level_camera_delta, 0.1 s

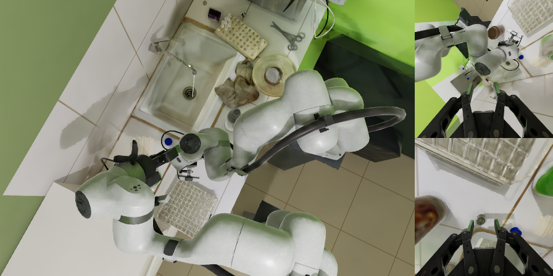R -64 1489 178, -2 100 -1, -100 -2 6, 57. L -113 1080 144, 51 73 46, -76 63 -17, 57. Camera 1526, 0 99 17, 100 0 0

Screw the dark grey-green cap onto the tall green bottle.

R513461531486504502499 L515577508496523520499
